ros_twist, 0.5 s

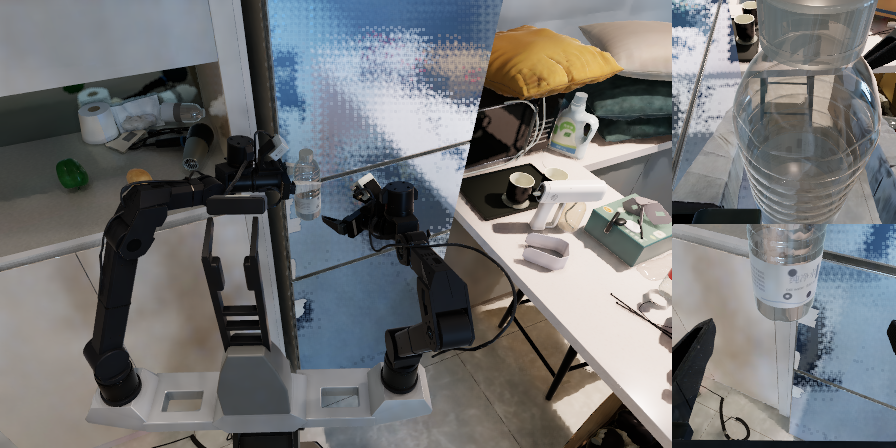R 237 -199 399, 71 67 -22, 69 -72 0, 101. L 310 -130 435, 27 -95 -18, -96 -28 1, 61. Camera -597 -147 1118, 73 -3 -68, -5 -100 0

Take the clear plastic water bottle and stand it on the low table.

right_twist: {linear: {x: 0.016, y: 0.015, z: 0.004}, angular: {x: 0.01, y: 0.01, z: 0.09}}
right_gripper: {position: 0.101}
left_twist: {linear: {x: -0.003, y: -0.025, z: 0.002}, angular: {x: 0.01, y: 0.01, z: -0.06}}
left_gripper: {position: 0.021}
